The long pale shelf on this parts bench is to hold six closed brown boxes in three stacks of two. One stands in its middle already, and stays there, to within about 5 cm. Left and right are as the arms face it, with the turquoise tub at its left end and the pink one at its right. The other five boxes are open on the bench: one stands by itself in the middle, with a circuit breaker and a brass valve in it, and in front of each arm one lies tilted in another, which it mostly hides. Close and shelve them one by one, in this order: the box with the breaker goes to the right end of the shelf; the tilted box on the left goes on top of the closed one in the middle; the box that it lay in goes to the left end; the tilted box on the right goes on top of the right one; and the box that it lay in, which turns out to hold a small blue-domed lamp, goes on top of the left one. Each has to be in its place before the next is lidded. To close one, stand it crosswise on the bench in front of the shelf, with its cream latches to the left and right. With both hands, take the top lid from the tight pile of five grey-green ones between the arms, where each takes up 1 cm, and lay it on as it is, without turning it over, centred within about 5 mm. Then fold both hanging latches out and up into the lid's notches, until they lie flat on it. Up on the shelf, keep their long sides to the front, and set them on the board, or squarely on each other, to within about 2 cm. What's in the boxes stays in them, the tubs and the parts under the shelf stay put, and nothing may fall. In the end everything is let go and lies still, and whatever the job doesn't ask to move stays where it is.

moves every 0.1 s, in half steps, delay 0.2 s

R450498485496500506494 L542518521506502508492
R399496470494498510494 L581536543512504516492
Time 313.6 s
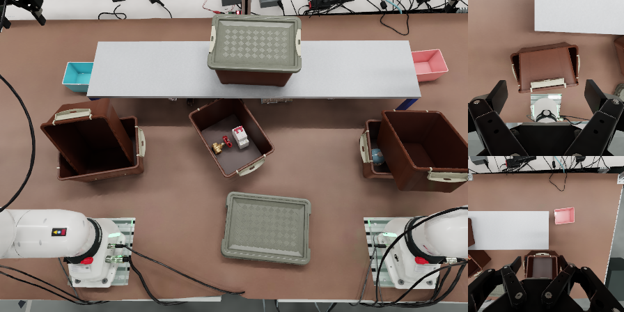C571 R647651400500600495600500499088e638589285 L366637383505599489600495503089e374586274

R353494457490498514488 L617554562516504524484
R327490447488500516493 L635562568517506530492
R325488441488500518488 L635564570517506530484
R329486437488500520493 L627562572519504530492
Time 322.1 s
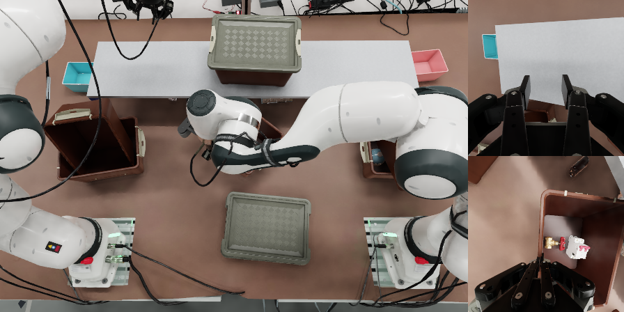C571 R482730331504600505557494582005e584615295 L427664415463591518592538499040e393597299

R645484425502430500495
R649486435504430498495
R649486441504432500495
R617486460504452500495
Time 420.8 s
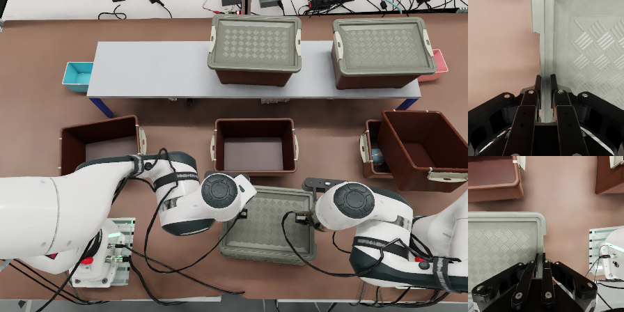C571 R552721271502600498600498491012e646587246 L485721277498600499600502491012e392587256

R485474648504494500490 L482478630498494496490
R483484652504492496490 L480486636498494498490
R483492652502492496490 L480492634498494498490
R483498650502492494490 L480496632498494500490
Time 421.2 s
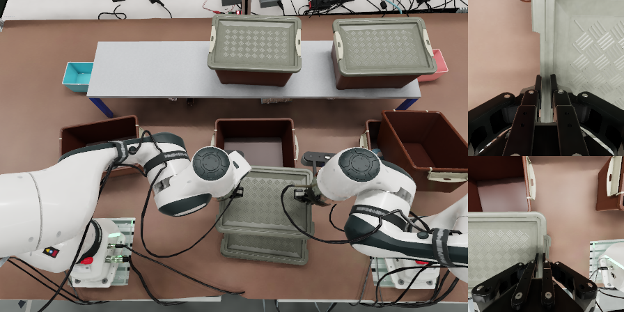C571 R550715288498600499600502492012e645587247 L483716293500600501600501493012e389587253

R483500650502492494490 L480498632496494500490
R485500650502494494490 L482498634
R487504642502494494490 L484500628496496498490
R490506636504494494490 L486504622
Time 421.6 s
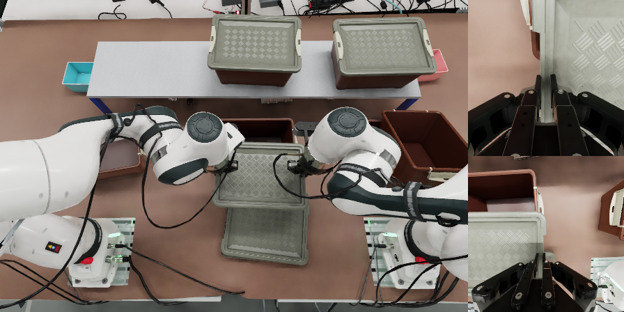C571 R546714311498600498600502496012e634586257 L479715314499600501600501497012e391587262

R496514618504494494490 L492512604498496498490
R500520602504494494490 L496518590
R507530582504496494490 L503528572
R511536570504496494490 L507536562
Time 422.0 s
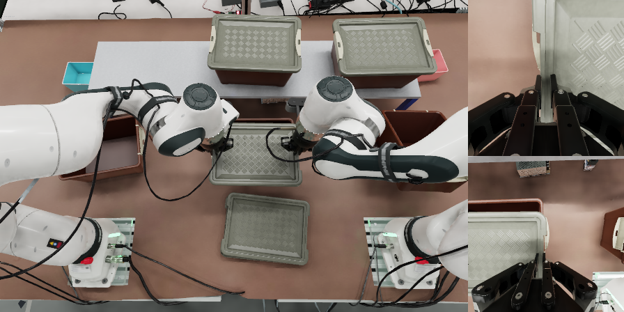C571 R543716327497600498600502497012e626586267 L476717328499600500600501499012e392588271

R513526550506496494490 L511526542
R515514534506496494490 L512512526
R516500524506496494490 L512500516
R514490520508496496490 L510490514
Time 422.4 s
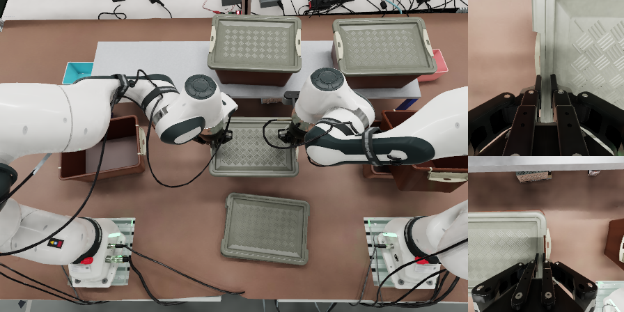C571 R543722334498600497600502498012e621588274 L475723335499600499600501499012e394590280

R514486522508496496490 L510486514
R514486520508496496490 L510486514
R512488516506498496490 L508488512
R510490508 L506490510
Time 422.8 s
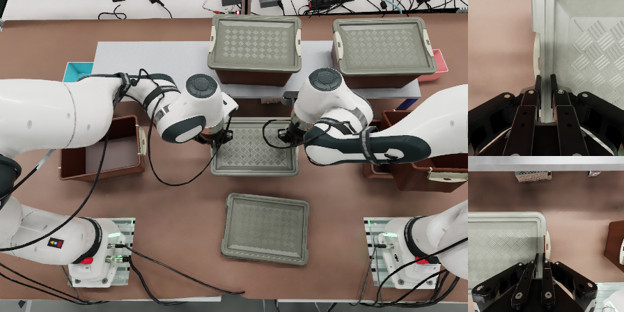C571 R543722336499600498600501499012e620588275 L476723336499600499600501499012e394591282

R508492502 L504492504
R506494496 L502494502
R504496494
R504498494
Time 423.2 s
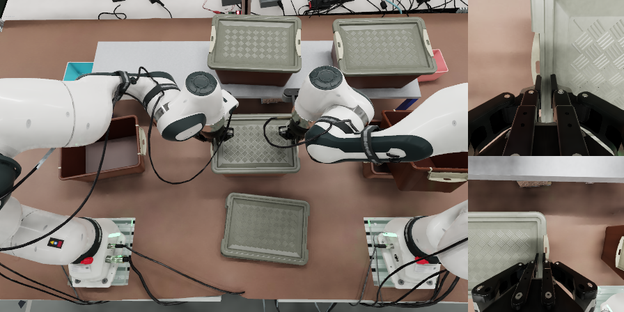C571 R544722338500600500600500500012e621588275 L477722338500600499600500500012e394591282

R502500494
R502500494
R500500494 L496498498
R500502494 L496498498
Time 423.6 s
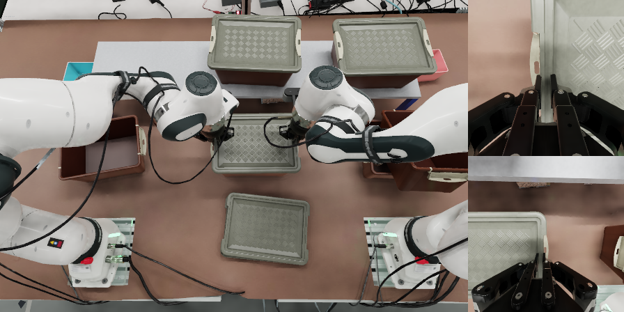C571 R544721338500600500600500500012e621588275 L477722338501600500600499500012e394591282

R500502494 L496500498
R500502496 L496500498
R500502496 L496500498
R500502496 L496500498
R500502496 L496500498
L496500498
L496500498
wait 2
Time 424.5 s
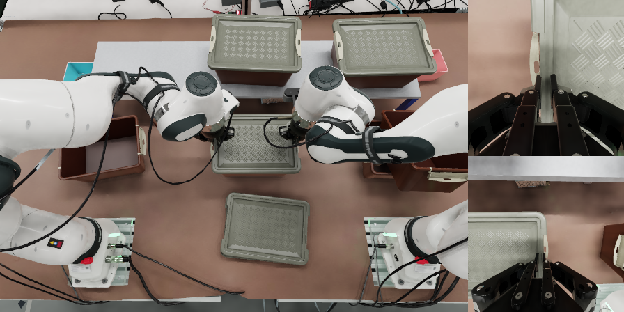C571 R544721337501600500600499499012e621588274 L477722338500600500600500499012e394591282

R498508498 L494508498
R496516498 L492514496
R496520498 L492518496
R496524500 L492522498
R496524504 L492522500
R498524506 L494522502
R498520508 L494520504
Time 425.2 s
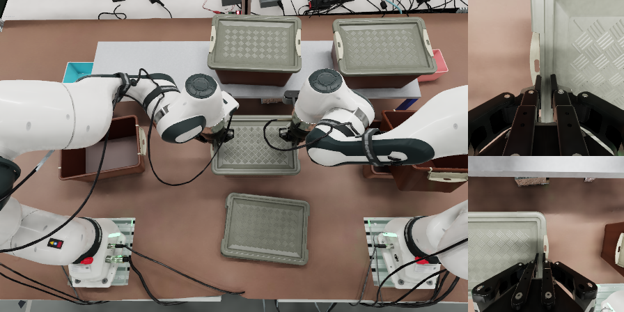C571 R544722336500600500600500499012e621588274 L477723337501600500600499499012e394591281

R498518508 L496518504
R500516508 L496518504
R500516508 L496518504
R500514508 L496516504
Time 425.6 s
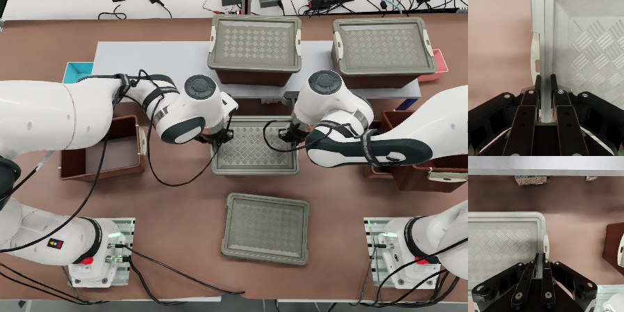C571 R544723336500600500600500499012e620588275 L477723337501600500600499499012e394591282

R502512506 L498516504
R502508506 L498512502
R502504506 L498506502
R502498506
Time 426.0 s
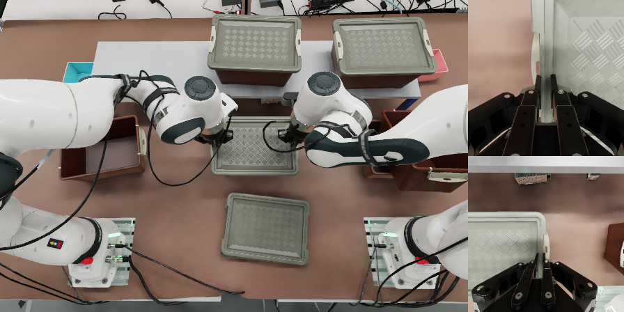C571 R543725336500600500600500499012e620589276 L476725337501600500600499499012e394591283

R502496508 L498498502
R502494506 L498496502
R502494506 L498496502
R502496504
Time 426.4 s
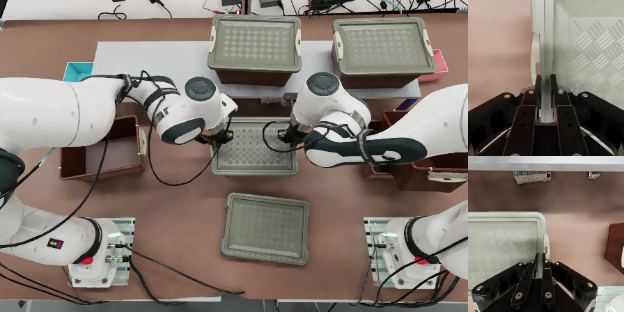C571 R543725336500600500600500499012e619589276 L476726337501600500600499499012e394591284

R502496504
hold
hold
hold
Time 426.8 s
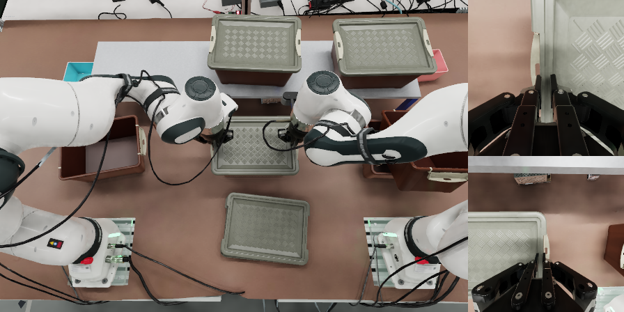C571 R544725337500600500600500499012e619589277 L476726337501600500600499499012e394591284

hold
hold
R502500498500500500516 L498500498498500502516
R502500498500500500516 L498500498498500502516
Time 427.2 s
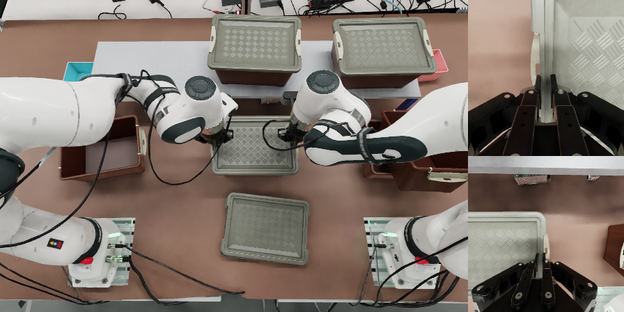C571 R544725337500600500600500499012e619589277 L476725337501600500600499499012e394591284

R502500498500500500516 L498500498498500502516
R498500500500500502508 L506500500500500500507
R494498500 L514498500
R492498500 L516498498
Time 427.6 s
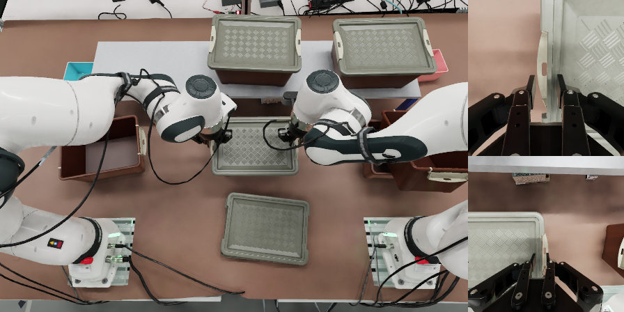C571 R545725337501600499600499499028e619589277 L474726337498600499600502500028e394591284

R492498498 L516498498
R492498498 L514498496
R492498498 L512500496
R494498498 L508502496
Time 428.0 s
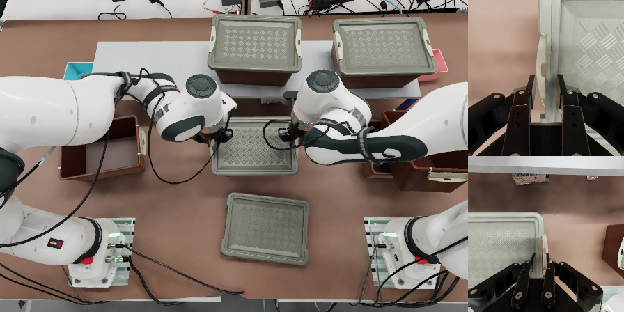C571 R545725337501600499600499499027e619589277 L475725338498600499600502500028e394591284

R496500496 L506504498
R498498496 L504500500
R498494494 L502498500
R498488496 L502490500
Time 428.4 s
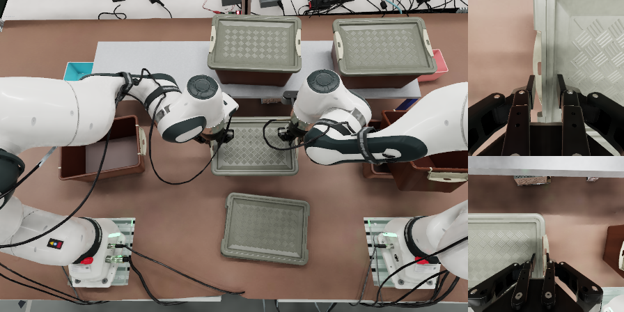C571 R544725338500600500600500500027e619589277 L476725337499600500600501500028e394591283

R500480496 L502484500
R500470496 L500474500
R502462496 L498466498
R496456494498500502500 L484456496498500498500
R488454494498500506500 L472450493
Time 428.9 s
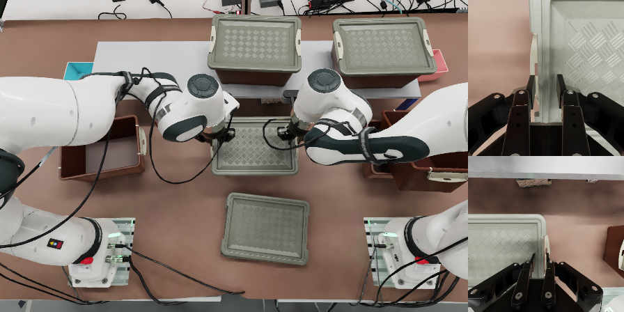C571 R543723338500600501600500500027e620589276 L477724338500600500600500500028e394591283

R460464493498502518491 L466452491492500486511
R434474495497502528491 L464460493490500474511
R408490496497500540481 L462472493487500460525
R392502498499500546489 L464484497487500450515
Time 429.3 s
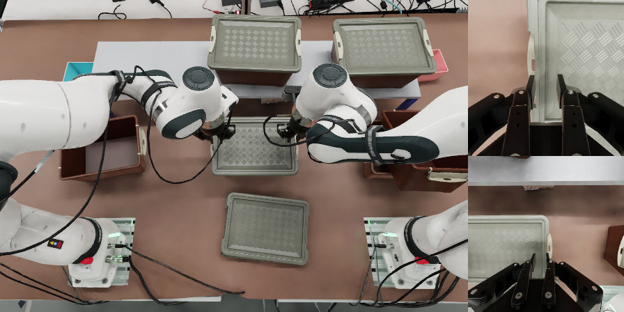C571 R540717338494600501600506500023e622588273 L478719338505600497600495501033e393590279

R394516496499500546481 L464492501487498446528
R398526498499500542491 L466494503487498444516
R426538499497500528492 L472494503487496444528
R450544501498502516500 L478492504487496444516
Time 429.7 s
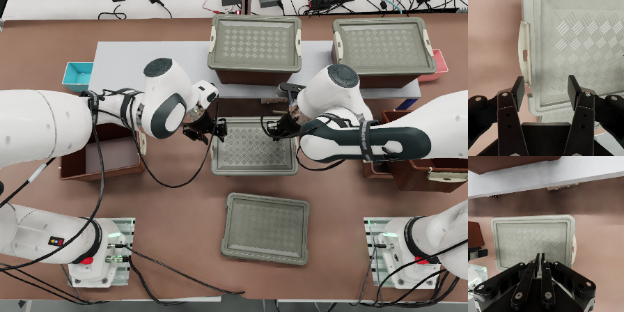C571 R525715337469595501595531500004e620588274 L477716336531594486595469503060e390588273

R468546501498502508500 L484504500495496448521
R474544502 L488514500503496450508
R476532502 L492538500519494458507
R478522502 L492558498529490467500
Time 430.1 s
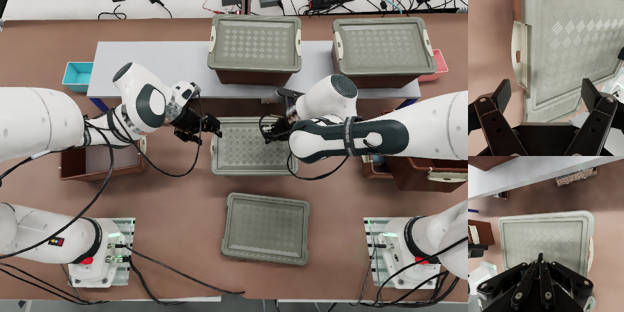C571 R520720337460592501592540500000e616590277 L475717337557580482582444508085e389588274

R478512502 L492570502532488475500
R480506502 L494574500532488481500
R480506502 L502564500524492486500
R482506502 L506552502516496490500
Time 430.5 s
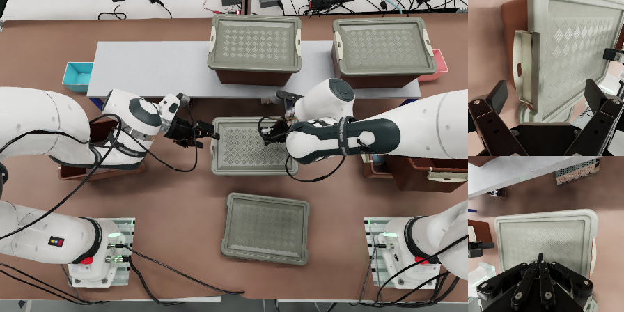C571 R519723337460592501592540500000e614591279 L475724338572569495569428504089e390589278

R484508500 L512540504508498494500
R488508500 L518530510506498494500
R492506500 L528518513506498494500
L536514513504496496500
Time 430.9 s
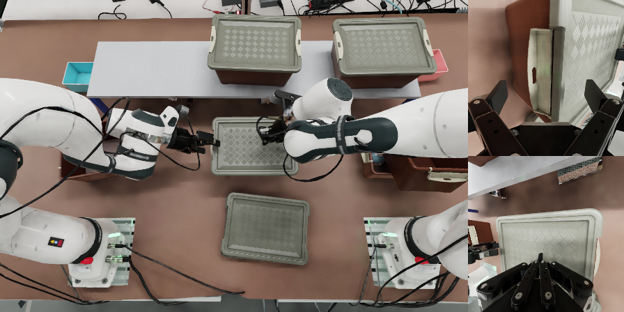C571 R517723337459591500591541499000e613591279 L476732336575566500566425500089e391591285

L538510511
R504496502 L538508509
R504496502 L534506509506498500500
R504496502 L530506509506498500500
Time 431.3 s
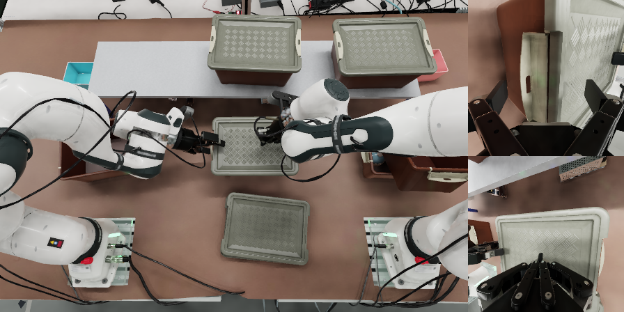C571 R516724337459591500591541499000e612592280 L481734336577564500564423501089e393593289

R504496500 L526506508506498500500
R504496500 L524506508
R504496498 L516506506
R502496498 L510506506
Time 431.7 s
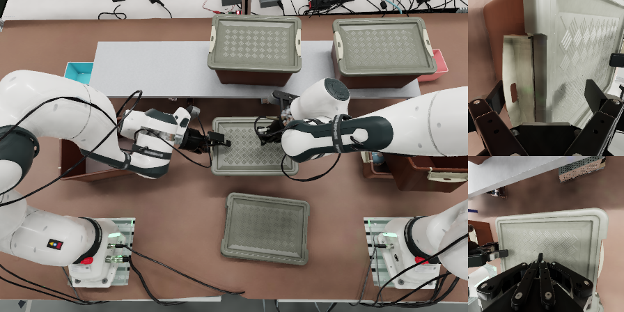C571 R516724338459591500591541499000e612592281 L485734337577564500564423500089e395594291

R502496498 L504504506
R502496498 L502504508
R504496498 L500502508
R504498498 L500502506
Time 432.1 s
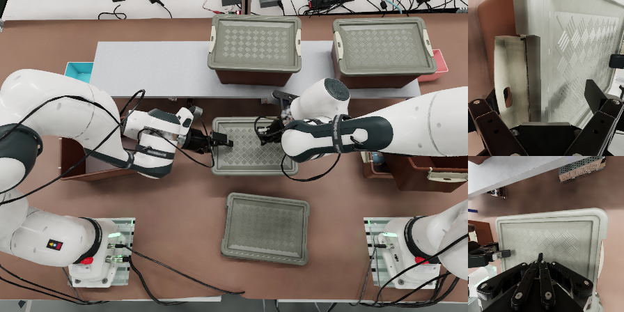C571 R516724338459591500591541499000e612592280 L487734337577564500564423500089e395595292

R504498498 L500502504
R504500498
R504502496
R504502496
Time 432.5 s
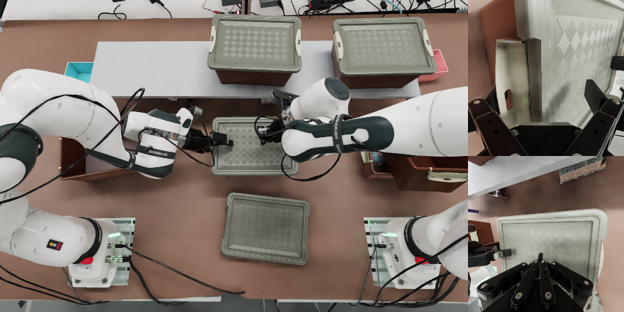C571 R516724338459591500591541499000e612592280 L487735337577564502564423500089e396595293

R504502496
R504502496
R504500498
hold
hold
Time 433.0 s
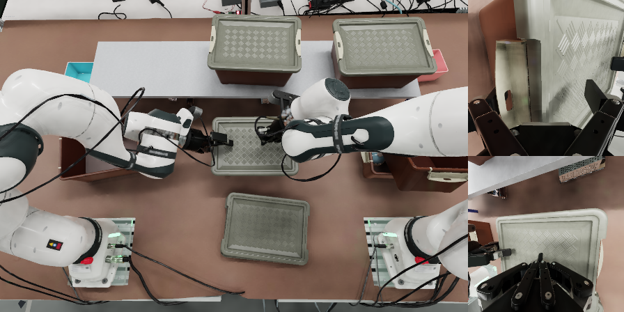C571 R517724337459591500591541499000e612592280 L487735337577564503564423499089e396595293

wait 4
R498506500 L500492500
R498512500 L502486502
R498518500 L498480502
R498522500 L494476500
R496522502 L486472498
R492522504 L480466498
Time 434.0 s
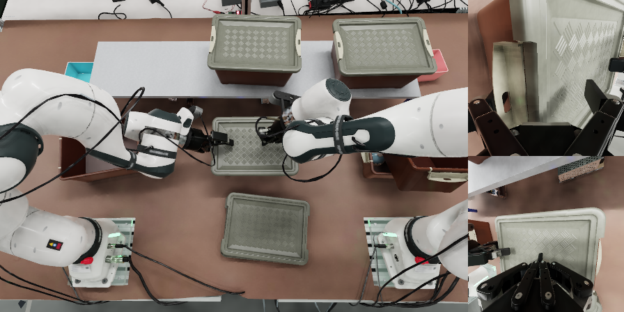C571 R517724337459591500591541499000e613592280 L487734338577564503564423499089e396595293

R490520506 L474462496
R490518506 L470458493
R488516508 L468454493
R488516508 L468452491
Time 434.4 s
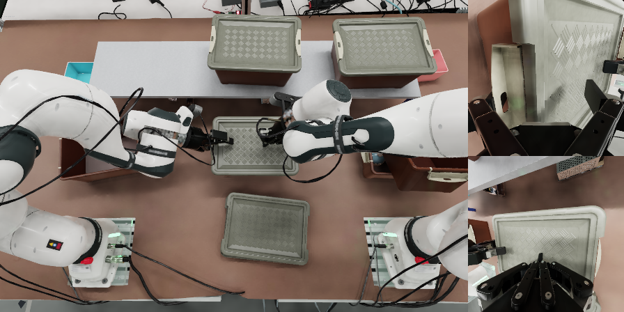C571 R518725336460591499591540499000e612592280 L487733339577564503564423499089e395594291

R488514508 L470450489
R488512506 L476448488
R492512504 L482446486
R492512504 L490444486
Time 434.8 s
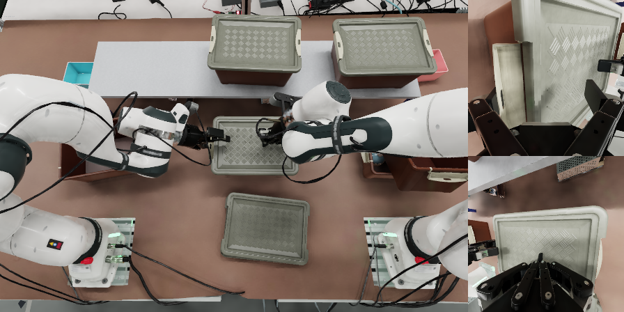C571 R518726337459591500591541499000e612592281 L484730339576565504565424499089e394592287

R494512502 L496442486
R496512502 L502440484498502496500
R500506500 L508440484498502494500
R500498500 L512440484498504494500
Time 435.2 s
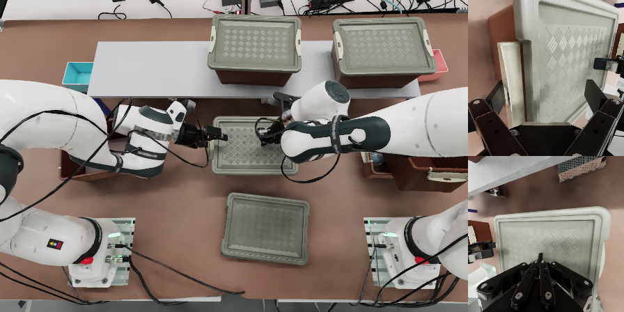C571 R517726337459591501591541499000e612592281 L482727340575566504566425500089e392591283

R502484500 L508438482496504500500
R502468500 L498438484496504508500
R528446499496498502516 L492440482496504518492
R554422497492496506516 L486442482498502526492
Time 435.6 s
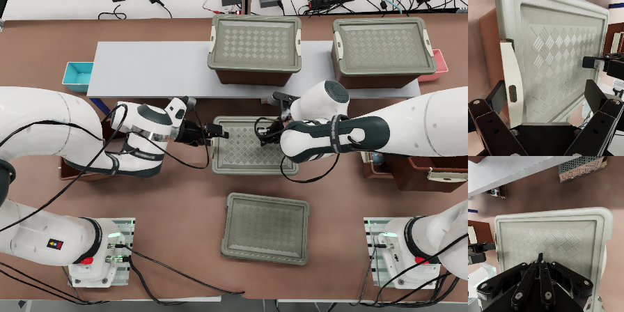C571 R516726338458591501591542499000e612592281 L483721339575566503566425500089e391589277

R588418498490498514540 L484450478497502538475
R618418496490500522528 L480462476497502546482
R642440491491506530540 L506480480497502544462
R654462483491508534540 L532494487499500538477
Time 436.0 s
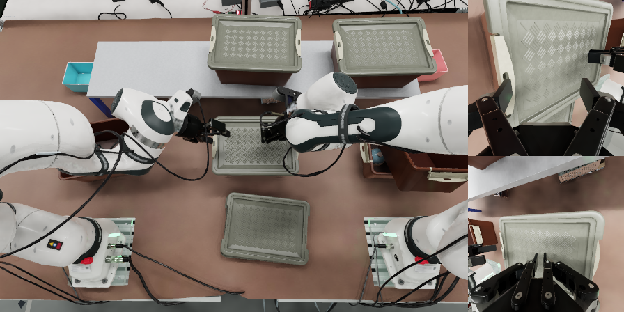C571 R520721339455589497589545498023e616590278 L483715338565576500576435499072e390588271

R638486477495508536540 L566510495499498530460
R616502474499506536535 L592522504500498524474
R574520477505502532522 L602536510498498518460
R540534481509498530508 L602544512496498514474
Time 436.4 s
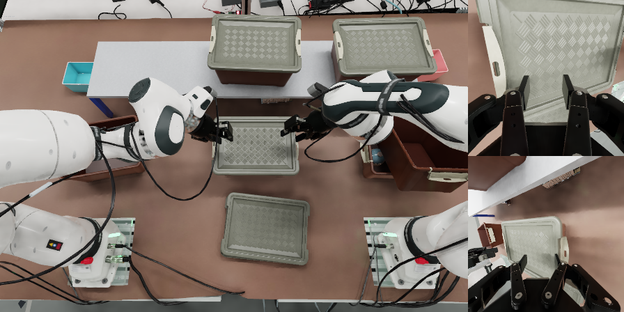C571 R540719340440580496580559493073e625587273 L488712336549587501587451498034e391588270

R512540484512494526500 L574552513494498510481
R500546490512494524500 L546554513494498508500
R492542496508496518500 L518552512496498506500
R490534502504498516500 L504548510
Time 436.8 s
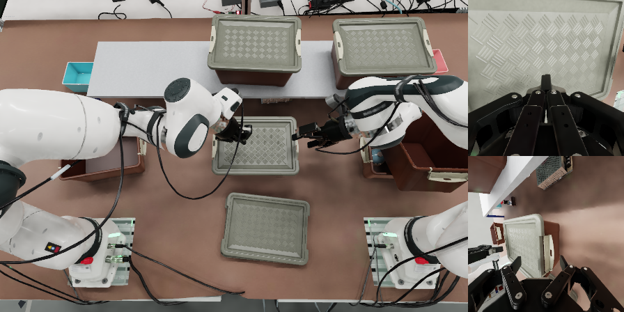C571 R547728337429570500570571497088e625588276 L504718336543590499590457498001e397592283

R482518508502498514500 L496532506
R474506512502500512500 L494518504
R468496513500500510500 L494508504
R462490511500500508500 L492502504
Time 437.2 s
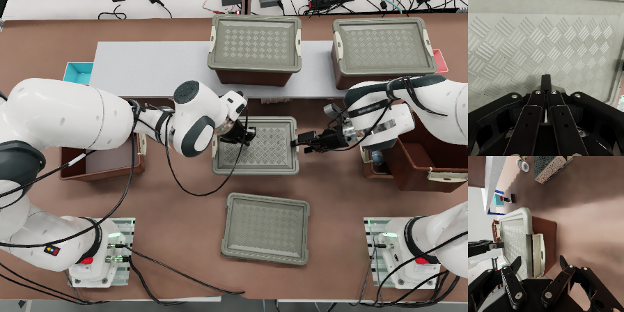C571 R546735336426567500567574499088e621590282 L505723337542591498591458499001e400595289

R456484507500500508500 L492502504
R454482503502500506500 L492502504
R456482499 L494502502
R460484497 L496500500
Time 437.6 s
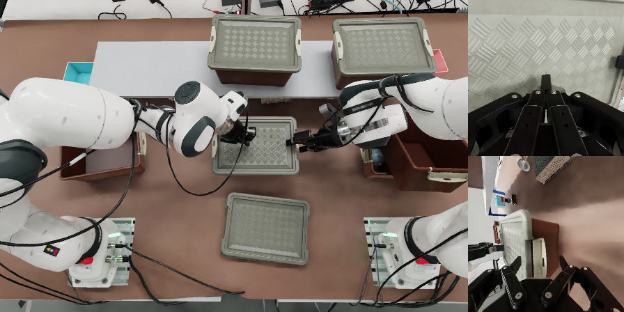C571 R542736337425566500566575499088e618592286 L505724337542591499591458499001e400595289

R466484499 L496500498
R470486501 L498500496
R478486504 L496500496
R486484504 L496500498
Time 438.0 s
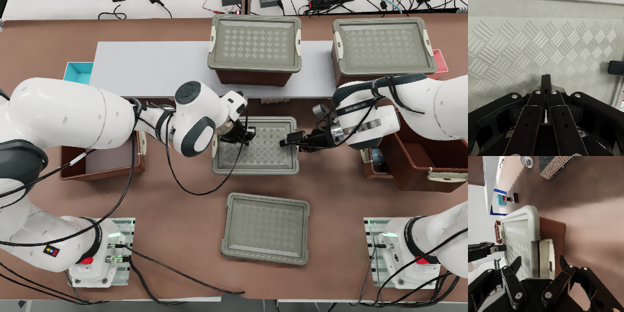C571 R536736337424565500565576499088e616593286 L504724338541591499591459499001e400595289

R492484504 L496500498
R494482502
R494482502
R494482502
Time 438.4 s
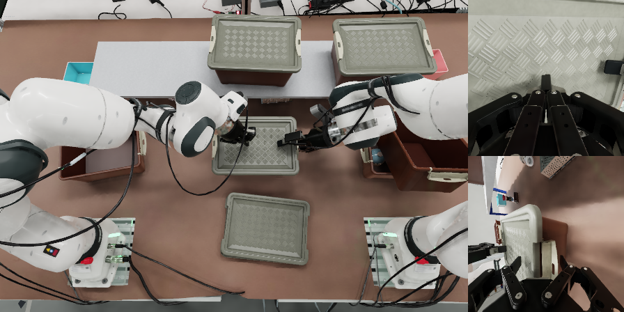C571 R535737337424565500565576499088e615593287 L504724337541591499591459499001e401595289

R496482500
R498484500
R500486498
R502486498
